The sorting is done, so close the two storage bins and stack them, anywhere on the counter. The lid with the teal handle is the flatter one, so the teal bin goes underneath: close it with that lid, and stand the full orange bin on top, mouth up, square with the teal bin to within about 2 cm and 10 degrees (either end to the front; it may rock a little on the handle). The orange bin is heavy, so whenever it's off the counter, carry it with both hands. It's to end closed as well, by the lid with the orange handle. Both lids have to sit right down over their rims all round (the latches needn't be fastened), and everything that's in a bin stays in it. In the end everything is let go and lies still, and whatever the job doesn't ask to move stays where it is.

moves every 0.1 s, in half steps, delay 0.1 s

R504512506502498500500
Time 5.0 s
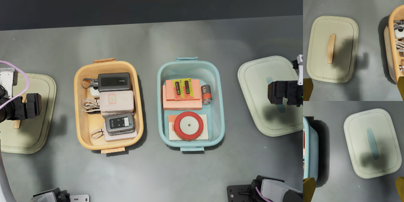C572 R597707329500588547600499501095 L404706320497588548600502503094

R509524511504498500500
R517548521510494501492
R522560528516492503492
R522554534522488503495
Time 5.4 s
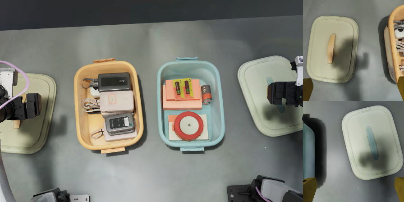C572 R600716330500589545600499501087 L404706320497588548600502503094

R519548543526486502493
R519548551530484502493
R521552551530484502500
R515534543526486502500
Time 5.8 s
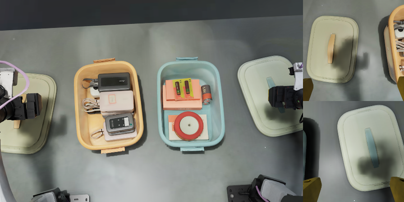C572 R604729334497586551600501504081 L404706320497588548600502503094

R517530547528484502493
R517536549530484502493
R521556549528484502500
R515546541522486501500
